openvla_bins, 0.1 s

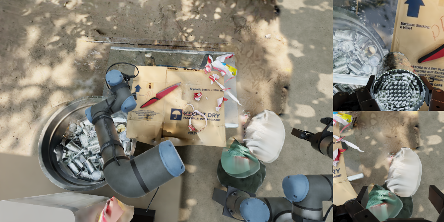R 589 94 843, 15 -15 98, 96 28 -11, 87. L -237 -60 1183, 0 29 96, 100 -4 2, 66. Camera 1246, 0 -29 -96

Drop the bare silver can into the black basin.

128 128 128 128 128 128 254 116 131 114 128 128 128 73
